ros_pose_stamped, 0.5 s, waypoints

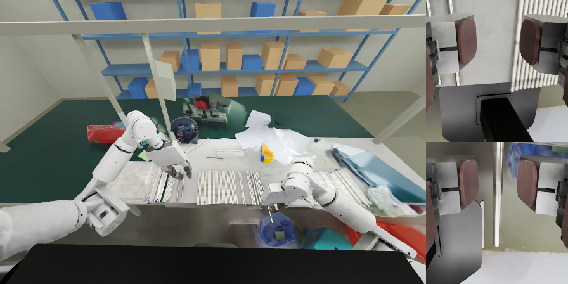R 360 -309 4, 0 0 -100, 0 -100 0, 44. L 505 180 119, 1 -27 -96, 3 -96 27, 49. Base. Camera 63 -2 886, 69 2 -73, 2 -100 -1
right_pose: {position: {x: 0.3603, y: -0.3092, z: 0.0039}, orientation: {x: 1.000, y: 0.002, z: -0.002, w: 0.001}}
right_gripper: {position: 0.0441}
left_pose: {position: {x: 0.5048, y: 0.1797, z: 0.1195}, orientation: {x: 0.991, y: 0.018, z: 0.003, w: 0.136}}
left_gripper: {position: 0.0488}
base: {forward: 0.0000, left: 0.0000, turn_left: 0.000}

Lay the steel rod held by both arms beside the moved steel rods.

right_pose: {position: {x: 0.3607, y: -0.3088, z: -0.0048}, orientation: {x: 1.000, y: 0.000, z: -0.002, w: 0.001}}
right_gripper: {position: 0.0457}
left_gripper: {position: 0.0462}
